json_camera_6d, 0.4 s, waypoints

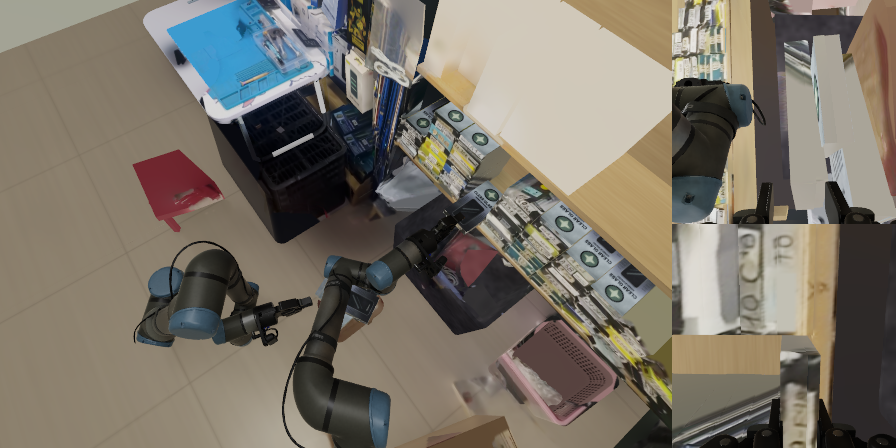R 363 -14 1117, 82 -51 26, 0 46 89, 21. L -91 257 1245, 95 -29 9, 3 39 92, 38. Camera 1462, 0 -45 -90
{"right": {"position": [0.363, -0.014, 1.117], "rotation": [0.569, 0.730, -0.378, 0.003, 0.458, 0.889], "gripper": 0.021}, "left": {"position": [-0.091, 0.257, 1.245], "rotation": [0.302, 0.875, -0.377, 0.031, 0.386, 0.922], "gripper": 0.038}}

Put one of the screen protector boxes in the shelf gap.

{"right": {"position": [0.374, -0.022, 1.120], "rotation": [0.576, 0.730, -0.369, -0.003, 0.453, 0.891], "gripper": 0.042}, "left": {"position": [-0.084, 0.260, 1.254], "rotation": [0.331, 0.845, -0.419, -0.004, 0.445, 0.895], "gripper": 0.037}}
